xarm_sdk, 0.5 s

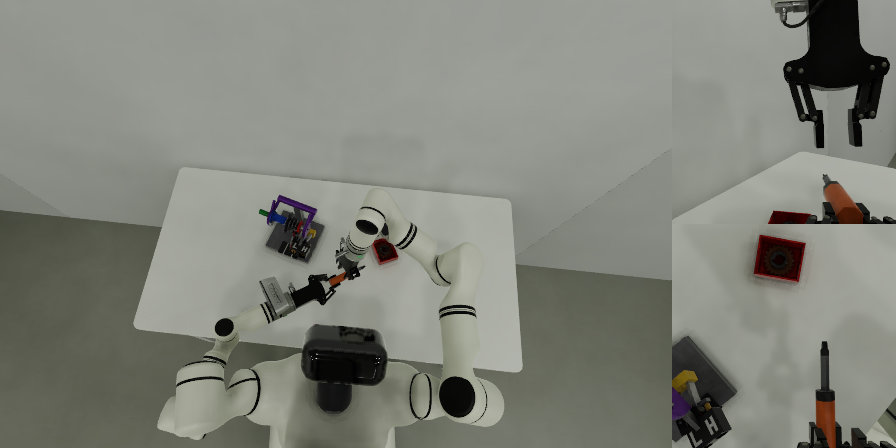R 304 -19 257, -9 14 -99, -86 -51 1, 25. L 288 9 193, 49 -85 -18, -87 -49 -4, 19. Camera 19 3 1282, 38 0 -92, 3 -100 1
right.set_servo_cartesian([304.1, -19.4, 257.1, 179.7, 9.9, -59.5])
right.set_gripper_position(360)
left.set_servo_cartesian([287.6, 9.2, 193.1, -168.7, -79.5, -71.5])
left.set_gripper_position(277)

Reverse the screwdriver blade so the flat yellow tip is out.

right.set_servo_cartesian([321.7, -49.0, 206.3, 179.9, 10.2, -59.4])
right.set_gripper_position(371)
left.set_servo_cartesian([289.0, 9.6, 194.1, -106.1, -51.0, -137.7])
left.set_gripper_position(0)
